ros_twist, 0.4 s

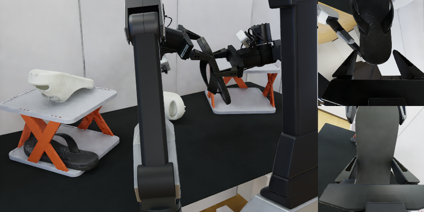R 348 -82 245, 35 93 -13, 87 -28 40, 79. L 335 -29 311, -13 -94 -30, 89 -25 38, 94. Camera -490 621 553, 79 -48 -38, -52 -85 -1

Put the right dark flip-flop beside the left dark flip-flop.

right_twist: {linear: {x: 0.000, y: 0.000, z: 0.000}, angular: {x: 0.00, y: 0.00, z: 0.00}}
right_gripper: {position: 0.039}
left_twist: {linear: {x: -0.005, y: -0.020, z: -0.007}, angular: {x: 0.00, y: 0.00, z: 0.00}}
left_gripper: {position: 0.095}
